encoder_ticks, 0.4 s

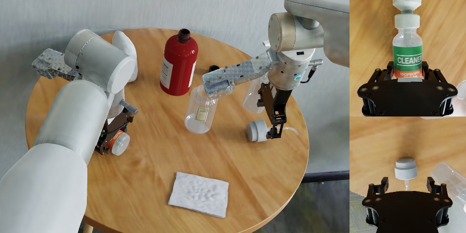R joints 81 8 -105 -41 8 31 60, 590 -141 72, 20 -11 -97, 98 6 20, 66. L joints -40 11 26 -60 -106 23 72, 561 162 45, 28 -12 -95, 73 -61 29, 44. Camera -2 202 717, 67 -18 -73, -11 -98 13
2969,2133,858,1586,2136,2400,2727,66,1598,2174,2343,1367,846,2311,2865,44

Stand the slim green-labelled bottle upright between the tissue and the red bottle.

2969,2133,858,1586,2136,2400,2727,67,1599,2172,2349,1380,851,2309,2848,2
